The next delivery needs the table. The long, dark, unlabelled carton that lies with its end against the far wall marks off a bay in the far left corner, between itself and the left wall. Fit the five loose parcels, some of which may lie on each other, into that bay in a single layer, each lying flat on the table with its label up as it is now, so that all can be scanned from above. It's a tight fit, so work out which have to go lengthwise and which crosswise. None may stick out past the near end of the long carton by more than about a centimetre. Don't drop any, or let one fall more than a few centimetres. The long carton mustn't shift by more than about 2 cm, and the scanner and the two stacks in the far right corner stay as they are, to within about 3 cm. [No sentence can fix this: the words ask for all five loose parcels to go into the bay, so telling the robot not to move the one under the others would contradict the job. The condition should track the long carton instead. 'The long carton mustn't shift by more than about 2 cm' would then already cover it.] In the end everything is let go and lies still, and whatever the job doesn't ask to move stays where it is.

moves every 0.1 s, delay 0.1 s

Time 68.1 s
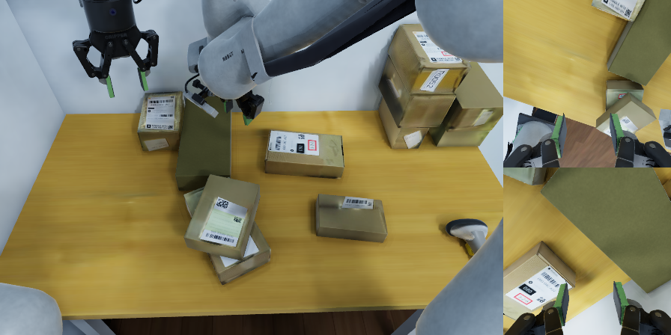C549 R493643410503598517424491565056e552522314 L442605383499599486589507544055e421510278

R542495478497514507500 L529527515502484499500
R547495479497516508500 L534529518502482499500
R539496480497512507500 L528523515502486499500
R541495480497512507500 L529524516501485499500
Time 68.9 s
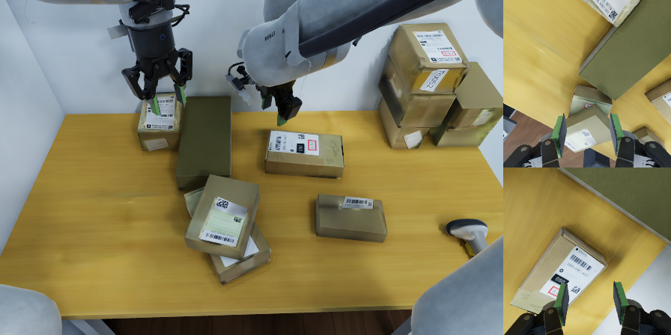C549 R516641409495599512446487583056e560518308 L458621390506599485573505568055e424513292

R539500480497513507500 L531525518500484499500
R543502480496514508500 L535528519500482499500
R536502481497511506500 L528523516500486499500
R537505481497511506500 L530525516500485499500
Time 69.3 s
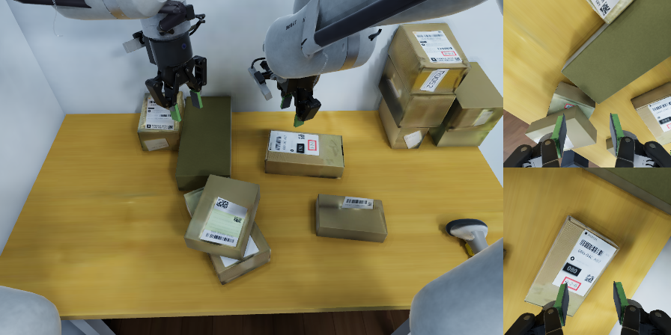C549 R526642409491599510458487590056e563517306 L466629394510598484563506578055e425516300

R536509481497513506500 L532526518500484499500
R540512481497514507500 L536528519500482499500
R533510481497511506500 L529522516500486500500
R534512482497511506500 L531524516500486500500
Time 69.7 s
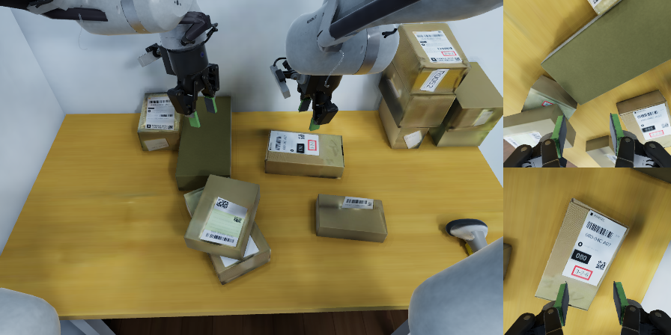C549 R536645408488599508470488595056e565516306 L475636398514598484551507586055e427519307

R533515483496513506500 L532525517500484500500
R537518484496515507500 L536528519499482499500
R529516485497511506500 L529523515500486500500
R531519486497512506500 L530525517499486500500
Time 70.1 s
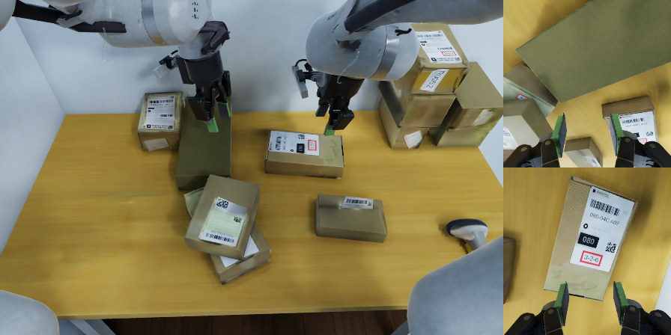C549 R545648407485599507481490598056e567517307 L482642401517597484541508591055e430523313

R531521487496513506500 L532526518499484499500
R533522487495514507500 L534526519499483499500
R528519487496511506500 L529523516500486500500
R525517488496510505500 L526521515500488500500
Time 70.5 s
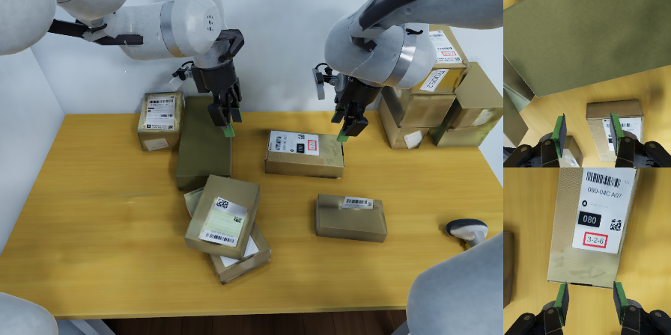C549 R555654406480598505494494600056e570518310 L491651406521596483527511596055e433529321

R519514489497509505500 L523518514500489500500
R515512490497508505500 L520515513500489501500
R513510491498507505500 L518512512501490501500
R511509492498506504500 L516510510501492501500
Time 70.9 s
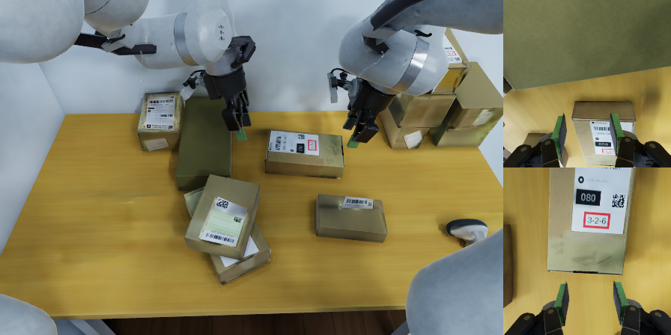C549 R561657405479598504501497600056e572519312 L496655408523596483520513597055e435533325

R509507493498505504500 L513509509501493501500
R505505493499504504500 L509506507502494502500
R504505494499504504500 L508506507502494502500
R505505493498504504500 L508506507502494502500
